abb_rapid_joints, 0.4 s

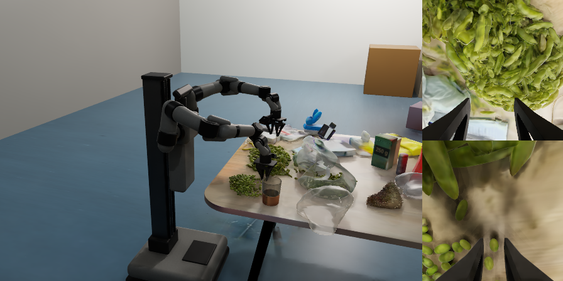R joints -81 26 -76 -96 27 68 -53, 486 -45 15, 1 0 -100, 98 -19 1, 20. L joints -88 60 -65 -99 5 -1 -90, 489 195 172, 0 -1 -100, -85 52 0, 44. Torso joints 400. Base. Camera 742 -1731 830, -28 90 -34, 95 30 0
T_ROB_R: MoveAbsJ [-80.9,26.2,-76.1,-96.3,27.0,68.1,-52.9], vmax, fine, tool0;
T_ROB_R: g_MoveTo 20.0;
T_ROB_L: MoveAbsJ [-87.8,59.6,-65.3,-99.0,5.3,-0.7,-90.1], vmax, fine, tool0;
T_ROB_L: g_MoveTo 44.1;
Set_torso [400.0];
Set_base [0.0,0.0,0.0];

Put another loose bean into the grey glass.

T_ROB_R: MoveAbsJ [-80.4,26.1,-76.1,-96.2,27.0,68.3,-52.5], vmax, fine, tool0;
T_ROB_R: g_MoveTo 20.9;
T_ROB_L: g_MoveTo 44.7;
